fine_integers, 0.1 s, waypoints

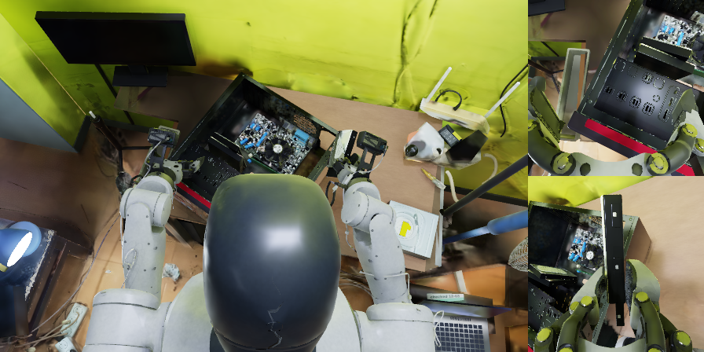R 449 -201 298, 80 9 -60, -20 -90 -39, 21. L 457 251 268, 80 -11 -59, -15 -99 -2, 121. Camera 6 -10 1352, 34 2 -94, 4 -100 -1
44856,-20065,29835,-25340,5194,-12374,2083,45743,25111,26799,27545,-2146,13914,12060

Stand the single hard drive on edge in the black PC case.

49614,-10136,28623,-28149,3082,-14164,678,45743,25111,26799,27545,-2146,13914,12060
